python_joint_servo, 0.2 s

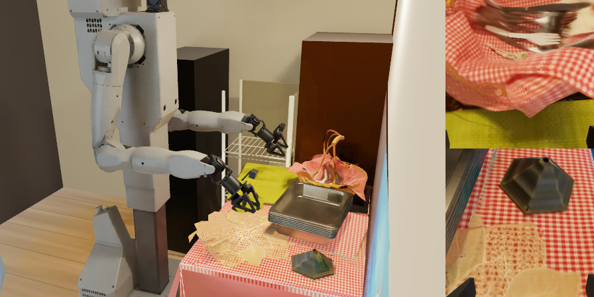R joints 6 -9 -1 97 -1 -40 -1, 593 -297 169, 78 -9 -62, -1 -99 14, 75. L joints -5 9 1 -98 0 40 1, 600 302 180, 79 9 -61, -1 -99 -15, 89. Torso joints -100. Base. Camera 894 -1649 900, -28 90 -34, 95 30 0
right.servo_j([0.108, -0.152, -0.012, 1.701, -0.017, -0.700, -0.013])
right.gripper.move(0.075)
left.servo_j([-0.095, 0.163, 0.017, -1.708, 0.001, 0.705, 0.012])
left.gripper.move(0.089)
torso.move(-0.100)
base.move(0.000, 0.000, 0.000)

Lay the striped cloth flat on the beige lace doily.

right.servo_j([0.130, -0.138, -0.011, 1.717, -0.038, -0.714, 0.006])
right.gripper.move(0.039)
